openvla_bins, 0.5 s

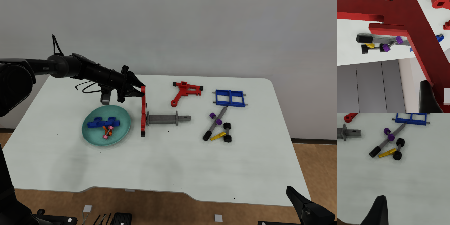R 280 147 328, -4 -27 96, 100 -7 3, 99. L -102 -81 651, 80 27 54, -2 -88 47, 32. Camera 658, 0 -58 -82

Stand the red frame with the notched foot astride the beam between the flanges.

128 128 128 128 128 128 253 128 132 132 128 131 126 0
